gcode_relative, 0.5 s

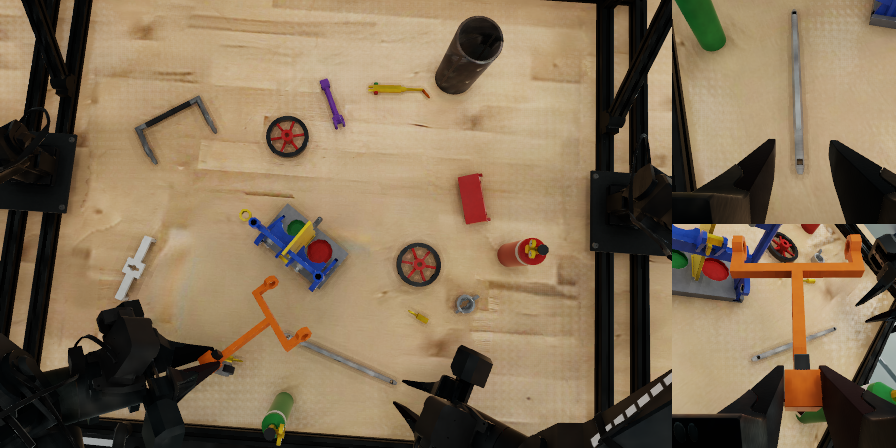R 253 -130 157, -20 79 -59, 65 56 52, 18. L 295 128 71, -23 -69 -69, -94 35 -4, 28. Camera 148 21 756, -12 -1 -99, -7 100 0

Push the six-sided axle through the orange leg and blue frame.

T1 G91 G1 X1.7 Y-3.0 Z-36.6 A-11.8 B9.5 C3.5 S0.0
T2 G91 G1 X-1.1 Y1.5 Z-24.3 A1.4 B1.0 C1.1 S27.6
